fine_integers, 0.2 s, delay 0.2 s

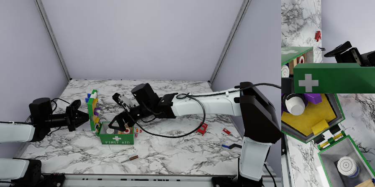R 206 98 161, 7 83 -56, 84 -35 -41, 95. L 229 226 157, 27 -95 -13, 0 -13 99, 5. Camera -175 -1 643, 76 0 -65, 1 -100 1
20631,9792,16117,-19802,-10460,-6440,9520,22926,22562,15689,16899,2023,2377,507

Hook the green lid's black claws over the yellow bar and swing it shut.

20645,9790,16134,-19801,-10461,-6444,9515,22685,22661,15095,16835,2024,2361,0
